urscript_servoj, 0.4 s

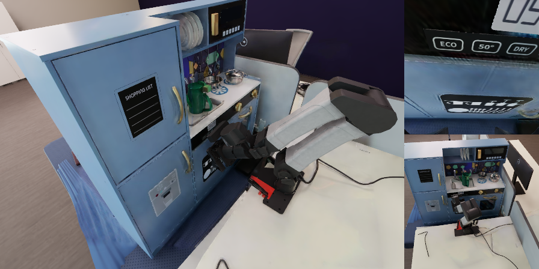R joints 18 61 9 13 18 7, 250 33 3, 79 -6 -60, 0 -99 10, 65. Camera -58 464 599, 51 -56 -65, -77 -64 -6
servoj([0.3166, 1.0727, 0.1648, 0.2217, 0.3088, 0.1207])
rq_move(31)

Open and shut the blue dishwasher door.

servoj([-0.2776, 1.2512, 0.1062, 0.4191, -0.1247, -0.1826])
rq_move(27)
